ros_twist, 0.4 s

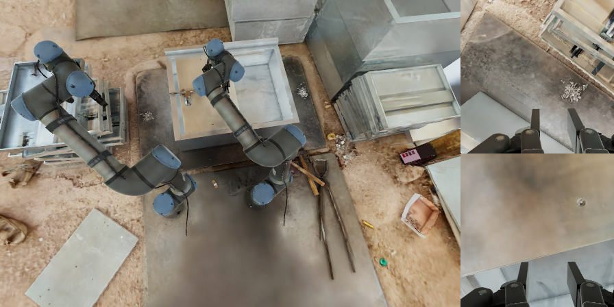R 582 -129 398, 1 -22 -98, 98 -20 6, 35. L 463 474 521, 1 -2 -100, 77 64 0, 26. Camera -109 -14 1374, 30 -9 -95, -11 -99 5

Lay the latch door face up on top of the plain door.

right_twist: {linear: {x: -0.102, y: -0.260, z: 0.040}, angular: {x: 0.00, y: -0.01, z: -0.37}}
right_gripper: {position: 0.035}
left_twist: {linear: {x: 0.164, y: -0.251, z: -0.038}, angular: {x: -0.13, y: -0.16, z: -0.29}}
left_gripper: {position: 0.027}
